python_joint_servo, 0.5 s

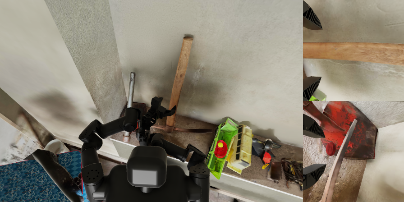R joints -37 -17 65 -104 -83 28 -78, 456 52 101, 69 8 -72, 11 -99 0, 56. L joints -66 25 -59 -117 91 36 52, 512 -128 404, 74 -60 -29, -61 -79 7, 94. Camera -125 -18 1387, 55 1 -84, 1 -100 0
right.servo_j([-0.646, -0.293, 1.137, -1.823, -1.457, 0.493, -1.358])
right.gripper.move(0.056)
left.servo_j([-1.146, 0.436, -1.031, -2.044, 1.580, 0.629, 0.907])
left.gripper.move(0.094)

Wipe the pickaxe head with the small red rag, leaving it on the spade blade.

finish()
